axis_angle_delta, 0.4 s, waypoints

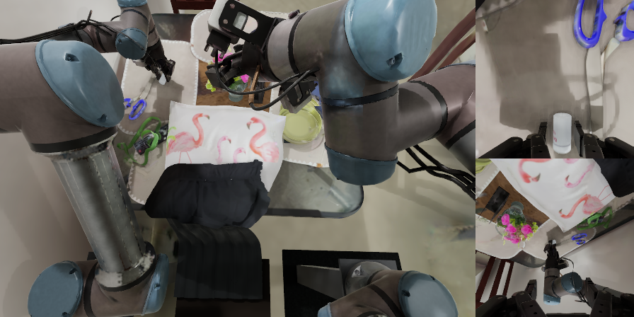R 418 39 416, 54 54 -64, -71 71 0, 64. L 721 316 27, 0 0 -100, 26 97 0, 36. Camera 74 5 760, 39 1 -92, 3 -100 0

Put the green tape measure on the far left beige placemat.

right position: 0.0 0.0 0.0; gripper: 6.4
left position: -3.5 0.4 7.2; rotation: 0.04 -0.35 0.94 0.1; gripper: 2.4
